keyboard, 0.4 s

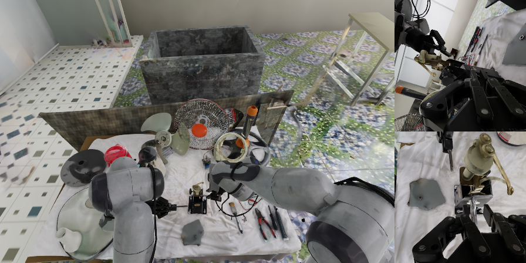R 29 945 463, -55 83 2, 3 0 100, 31. L -150 993 415, 100 10 2, -8 91 -41, 11. Camera 1108, -2 72 69, 100 3 0

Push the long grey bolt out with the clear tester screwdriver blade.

R> d21 r31 s1 L> d15 f20 s27 k22 q3 j6 x11
